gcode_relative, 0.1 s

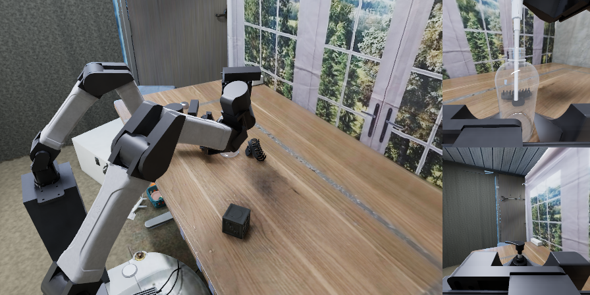R 552 87 239, 37 89 26, 93 -38 -1, 27. L 548 96 35, 85 -53 0, -53 -85 0, 66. Camera 97 -627 603, 42 71 -56, 86 -51 0

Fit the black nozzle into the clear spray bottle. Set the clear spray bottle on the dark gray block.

T1 G91 G1 X-0.2 Y-0.1 Z-2.4 A0.0 B0.0 C0.0 S10.4
T2 G91 G1 X0.0 Y0.0 Z0.0 A0.0 B0.0 C0.0 S56.3
